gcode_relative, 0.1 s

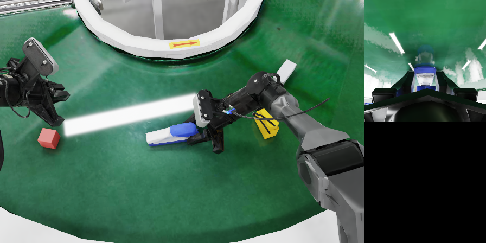R 440 -51 15, -5 72 -70, -100 -7 1, 34. L 473 224 184, 45 -43 -79, 82 55 16, 5. Camera 35 6 829, 47 -4 -88, -9 -100 0

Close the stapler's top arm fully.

T1 G91 G1 X0.0 Y0.0 Z0.0 A0.0 B0.0 C0.0 S0.0
T2 G91 G1 X0.0 Y2.8 Z1.3 A0.0 B-0.1 C0.4 S5.3
